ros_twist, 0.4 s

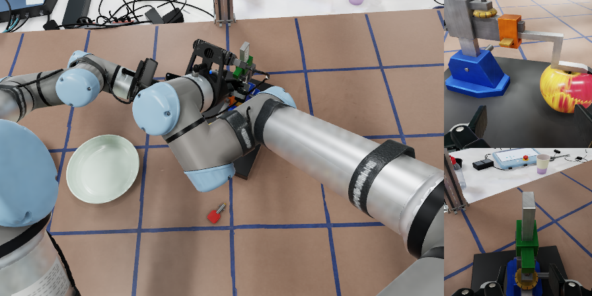R 627 -22 203, 66 -40 -64, -51 -86 0, 47. L 611 80 92, -20 -89 -40, -98 22 0, 89. Camera 171 -20 808, 41 4 -91, -2 -100 -5

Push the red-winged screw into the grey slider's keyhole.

right_twist: {linear: {x: 0.000, y: 0.000, z: 0.000}, angular: {x: 0.00, y: 0.00, z: 0.00}}
right_gripper: {position: 0.047}
left_twist: {linear: {x: 0.127, y: -0.012, z: 0.022}, angular: {x: -0.06, y: 0.02, z: -0.26}}
left_gripper: {position: 0.089}
